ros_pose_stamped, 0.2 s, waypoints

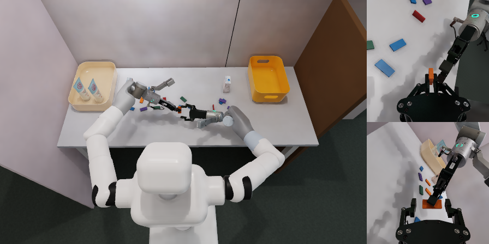R 494 -62 108, 27 95 -13, 57 -5 82, 57. L 516 -33 102, -10 -80 -59, -79 -30 54, 7. Camera -193 -46 1184, 50 -1 -87, -3 -100 -1
right_pose: {position: {x: 0.4939, y: -0.0615, z: 0.1077}, orientation: {x: -0.319, y: -0.681, z: -0.651, w: 0.105}}
right_gripper: {position: 0.0572}
left_pose: {position: {x: 0.5162, y: -0.0325, z: 0.1019}, orientation: {x: 0.791, y: -0.415, z: 0.156, w: 0.422}}
left_gripper: {position: 0.0066}

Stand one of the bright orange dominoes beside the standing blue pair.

right_pose: {position: {x: 0.4866, y: -0.1113, z: 0.1128}, orientation: {x: -0.417, y: -0.606, z: -0.672, w: 0.085}}
right_gripper: {position: 0.0576}
left_pose: {position: {x: 0.5456, y: -0.0120, z: 0.0877}, orientation: {x: 0.792, y: -0.417, z: 0.156, w: 0.418}}
left_gripper: {position: 0.0000}
